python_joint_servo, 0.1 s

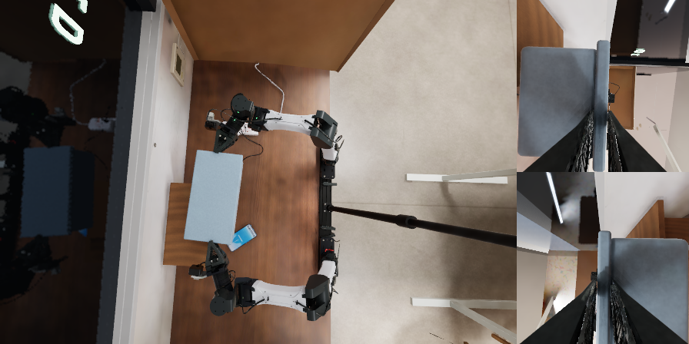R joints -15 114 90 26 -74 92, 522 -211 348, 50 87 0, 0 0 -100, 18. L joints 5 117 95 20 75 -88, 519 137 343, 35 -94 0, 0 0 100, 18. Camera 356 -51 1122, 1 -11 -99, -100 -5 0
right.servo_j([-0.254, 1.984, 1.567, 0.453, -1.296, 1.605])
right.gripper.move(0.018)
left.servo_j([0.088, 2.041, 1.650, 0.340, 1.303, -1.529])
left.gripper.move(0.018)

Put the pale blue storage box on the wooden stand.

right.servo_j([-0.201, 2.060, 1.751, 0.477, -1.344, 1.646])
right.gripper.move(0.000)
left.servo_j([0.095, 2.096, 1.825, 0.368, 1.335, -1.585])
left.gripper.move(0.000)
